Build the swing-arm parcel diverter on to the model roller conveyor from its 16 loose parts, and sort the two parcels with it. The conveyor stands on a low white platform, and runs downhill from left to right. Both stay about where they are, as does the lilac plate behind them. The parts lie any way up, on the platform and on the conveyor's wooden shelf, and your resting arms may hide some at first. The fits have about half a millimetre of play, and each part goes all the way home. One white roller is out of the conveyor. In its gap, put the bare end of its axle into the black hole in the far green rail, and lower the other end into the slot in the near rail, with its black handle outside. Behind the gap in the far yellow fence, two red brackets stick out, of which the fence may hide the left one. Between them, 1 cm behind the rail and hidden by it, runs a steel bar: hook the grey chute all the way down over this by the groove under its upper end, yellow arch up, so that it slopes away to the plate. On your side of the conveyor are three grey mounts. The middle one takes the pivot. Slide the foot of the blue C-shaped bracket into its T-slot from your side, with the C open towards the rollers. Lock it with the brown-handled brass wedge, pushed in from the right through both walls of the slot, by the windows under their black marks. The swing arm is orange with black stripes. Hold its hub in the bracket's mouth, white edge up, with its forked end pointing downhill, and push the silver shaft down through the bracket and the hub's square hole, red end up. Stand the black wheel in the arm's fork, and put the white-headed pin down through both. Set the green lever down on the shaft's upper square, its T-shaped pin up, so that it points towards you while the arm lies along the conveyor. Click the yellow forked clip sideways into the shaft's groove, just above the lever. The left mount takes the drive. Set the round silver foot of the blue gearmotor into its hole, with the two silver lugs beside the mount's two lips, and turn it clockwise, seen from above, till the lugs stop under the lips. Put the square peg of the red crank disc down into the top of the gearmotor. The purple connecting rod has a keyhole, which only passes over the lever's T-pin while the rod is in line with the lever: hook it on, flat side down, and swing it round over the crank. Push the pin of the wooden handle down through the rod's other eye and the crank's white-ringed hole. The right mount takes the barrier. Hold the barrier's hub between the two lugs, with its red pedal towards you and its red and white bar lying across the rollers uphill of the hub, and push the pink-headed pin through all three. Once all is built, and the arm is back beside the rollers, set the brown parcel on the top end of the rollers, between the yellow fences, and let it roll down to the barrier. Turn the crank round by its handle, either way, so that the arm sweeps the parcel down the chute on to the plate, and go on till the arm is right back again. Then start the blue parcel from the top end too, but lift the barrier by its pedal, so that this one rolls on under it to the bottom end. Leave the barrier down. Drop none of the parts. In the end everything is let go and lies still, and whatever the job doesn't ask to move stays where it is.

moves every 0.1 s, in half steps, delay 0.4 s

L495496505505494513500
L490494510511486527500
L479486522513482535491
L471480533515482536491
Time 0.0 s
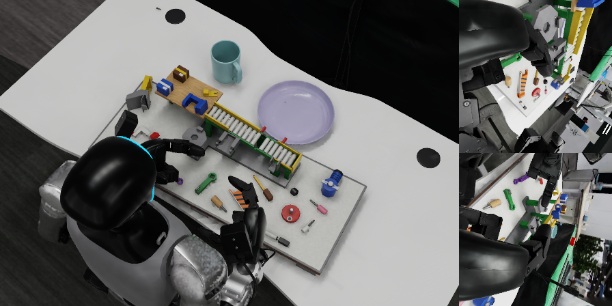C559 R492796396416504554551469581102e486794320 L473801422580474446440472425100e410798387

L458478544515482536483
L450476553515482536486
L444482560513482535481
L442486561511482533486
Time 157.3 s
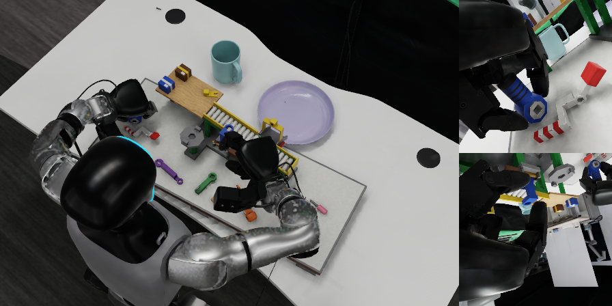C559 R497800426441568543466430563025e530761366 L439830471488592537403498474033e406781418

L501494504
L502494502
L501494504
L501494504
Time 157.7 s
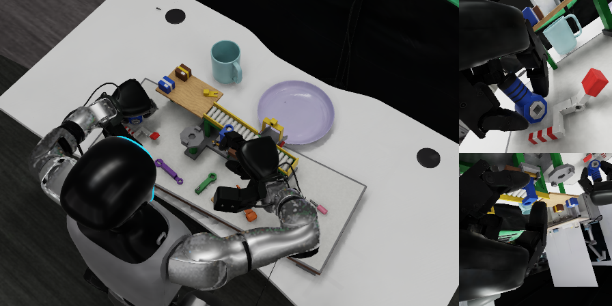C559 R497800426441568543466430563025e530761366 L440830471484592535407498463033e406783415

L501496504
L501496504
L501496504
L499496504
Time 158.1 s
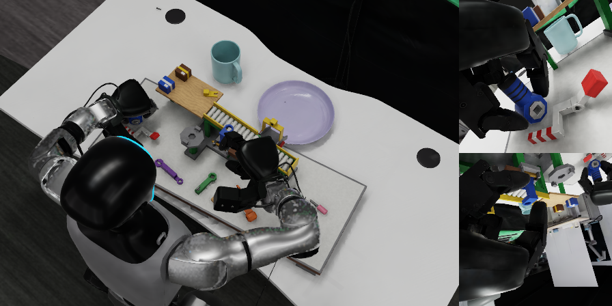C559 R497800426441568543466430563025e530761366 L440830471484593534407498462033e406784415

hold
hold
L500502502
L500506500
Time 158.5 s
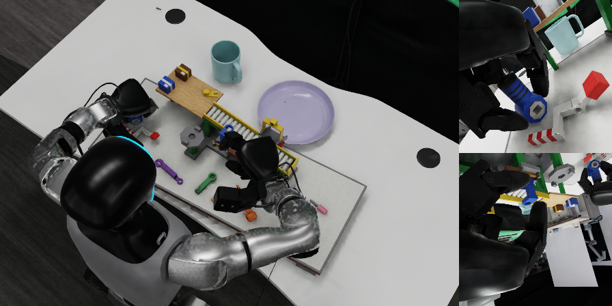C559 R497800426441568543466430563025e530761366 L440830471485593534408499462033e406784415

L500506500500500502516
L500504498500500502516
L500504498500502502513
L501504496500502502509
L501504496500502502507
L500502498500502502506
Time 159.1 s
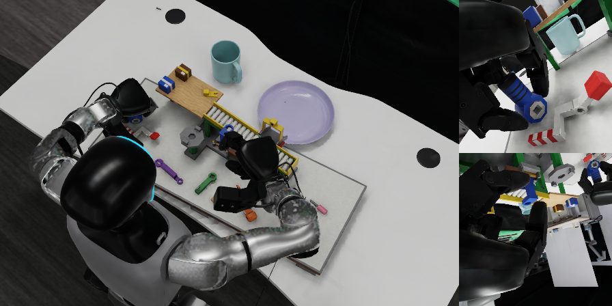C559 R497800426441568543466430563025e530761366 L440830472485593535408500461035e406784415

L500502498500500502505
L500502498500500502505
L498500498500512500505
L496500497500524500505
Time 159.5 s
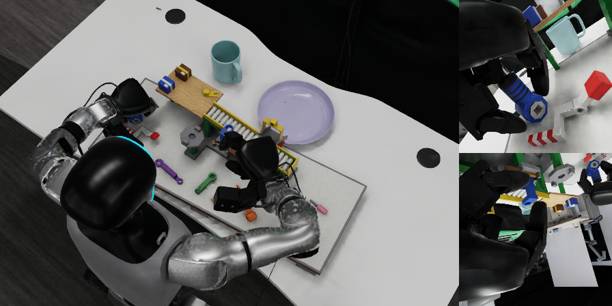C559 R497800426441568543466430563025e530761366 L440830471485593535408500461039e406784415

L495500495500532502505
L493500494502534502505
L495502495500522502505
L495504495498510502505
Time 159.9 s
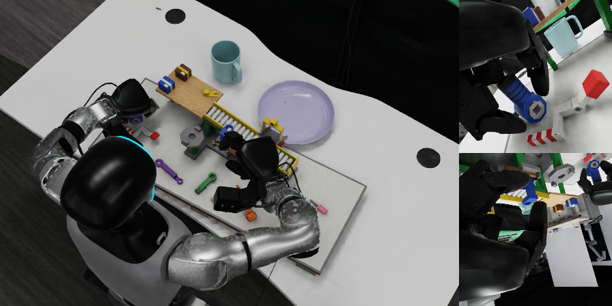C559 R497800426441568543466430563025e530761366 L440830471487592536405500468039e406783416

L496502499498502500505
L496500501500500500505
L495500503
hold
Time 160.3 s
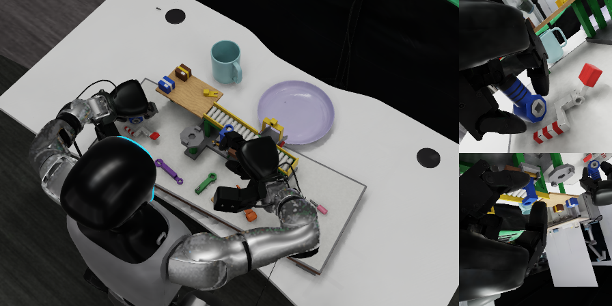C559 R497800426441568543466430563025e530761366 L440830471492592538402499482039e406780418

hold
hold
hold
hold
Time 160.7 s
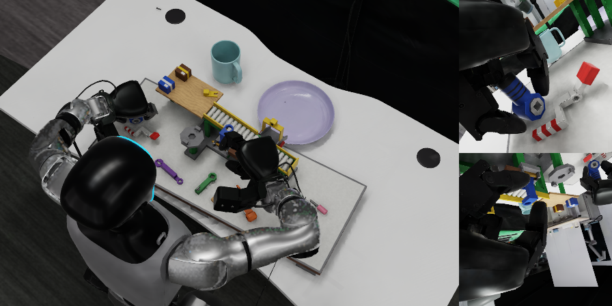C559 R497800426441568543466430563025e530761366 L439830470492592538402499482040e406780419

L502500502500500500496
L501502504
L502504502500498500460
L502506498500500500461
L503504496498500500472
L503504496498500500472
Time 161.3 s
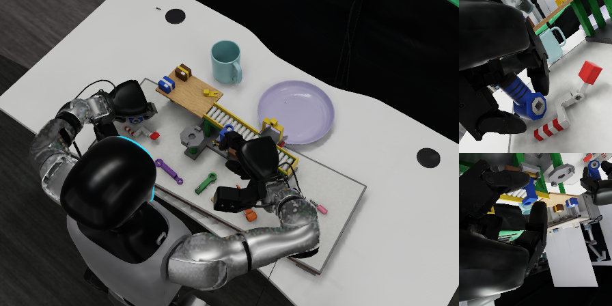C559 R497800426441568543466430563025e530761366 L439830471492592538402499482040e407780419

L503504496498500500472
L503504496
L503504496
L501504496
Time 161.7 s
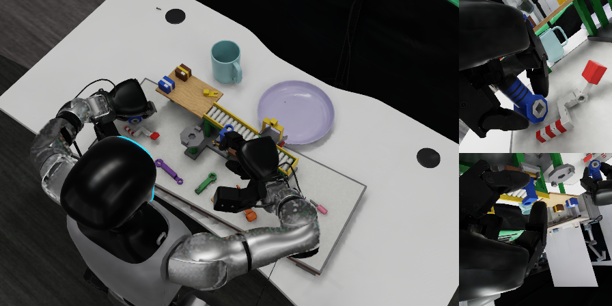C559 R497800426441568543466430563024e530761366 L439830472492592539402499481032e407780419

L501504496
L501504496
L501504496
L501504496
L501504496
L501504496
L501504496
L501504496
L501504496
L501502496
L501494496
L501486496
L500468498
L500448502
L500440508506498481490
L502444509507496465490
L498444508508494455490
L496436507508492453490
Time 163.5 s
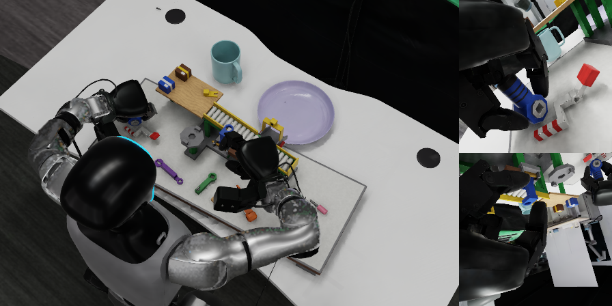C559 R497800426441568543466430563024e530761366 L439828470490593536402497482032e405780418

L494426507508490451490
L497420505506490450490
L497414505506490450490
L497412505504488450490
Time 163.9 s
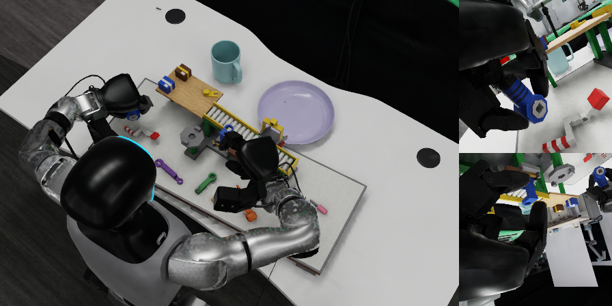C559 R497800426441568543466430563024e530761366 L439821469509593537404518479032e401778415

L497410504502488451490
L500408502502486451490
L500410498499486455490
L503410496497484454490
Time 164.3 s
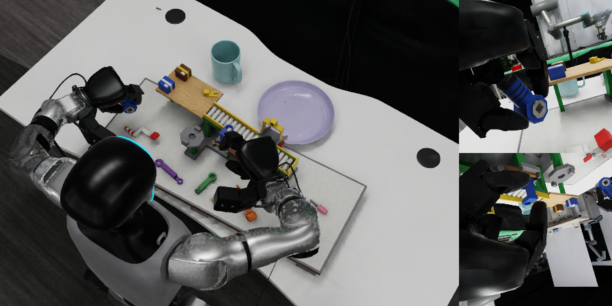C559 R497800426441568543466430563024e530761366 L438811468532587538414543472032e396778412

L505414495495484454490
L508418491493484454490
L512424490491482457490
L515428489488482459490
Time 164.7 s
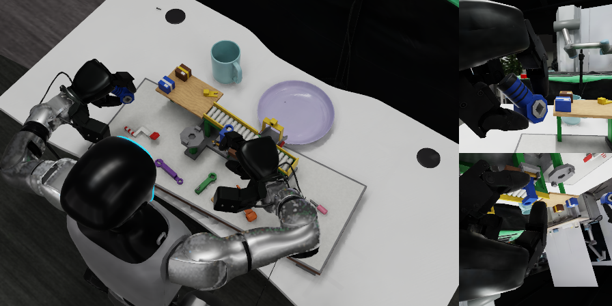C559 R497800426441568543466430563024e530761366 L438799467550578538431562463032e393779407

L519438488486482460490
L521446486484482462490
L526458483481482463490e504516480
L529466479480482467490e508516483
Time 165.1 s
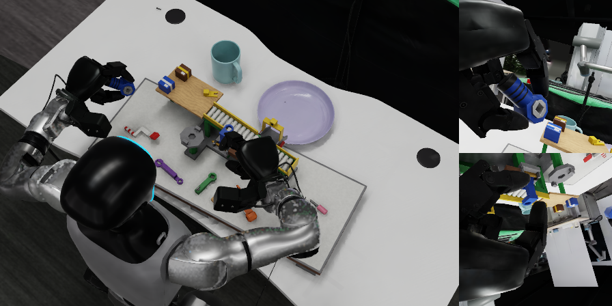C559 R497800426441568543466430563024e530761366 L441788464565566538454574451032e392782401

L536480477476482468490
L540490476474484470490
L544500475471484473490
L549506473470486475490
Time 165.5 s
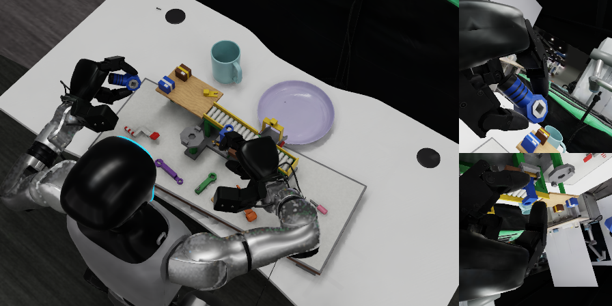C559 R497800426441568543466430563024e530761366 L446781461575554539478575438032e394786397

L550518474468486477490
L552526474468488479490
L555538473465490482490
L557542473464492484490
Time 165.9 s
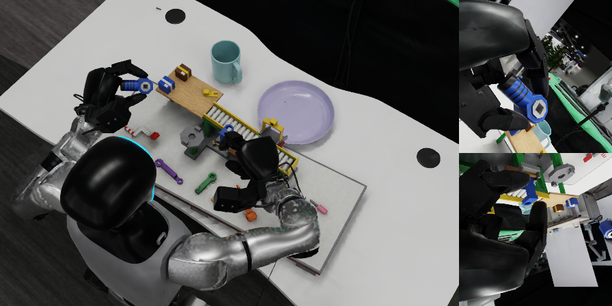C559 R497800426441568543466430563024e530761366 L454781457581546537498564423032e400791395

L554550475462494486490
L552552476462498488490
L534538485475500495490
L527534487478502497490
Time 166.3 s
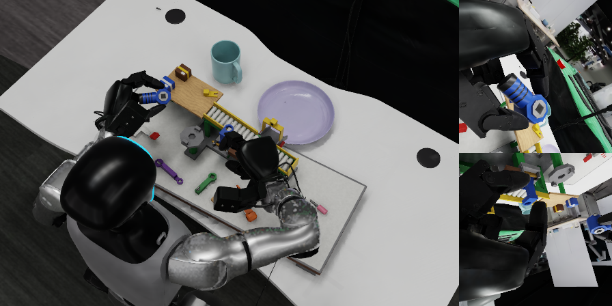C559 R497800426441568543466430563024e530761366 L463787453585542532512544411032e409797394

L523532488480502498490
L525532487478502495490
L519522490486502497490
L514518493488504498490
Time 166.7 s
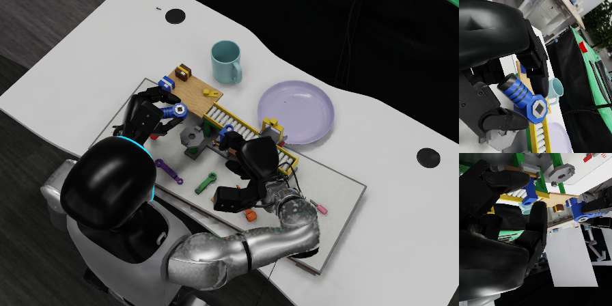C559 R497800426441568543466430563024e530761366 L470795451587543525516525404032e417800393

L511516494488504498490
L511514494488504498490
L509512496490504498490
L509510496492504498490
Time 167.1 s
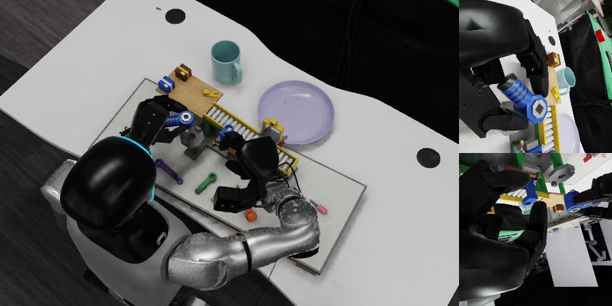C559 R497800426441568543466430563024e530761366 L473800450588543520516513402032e420800392

L509510496492504498490
L509510494492506498490
L507504495496504499490
L507498495
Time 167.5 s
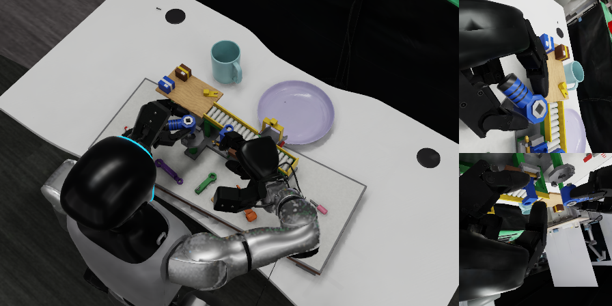C559 R497800426441568543466430563024e530761366 L474804449589543515515504401032e421800392

L507494497
L507492495
L507492495
L505492495
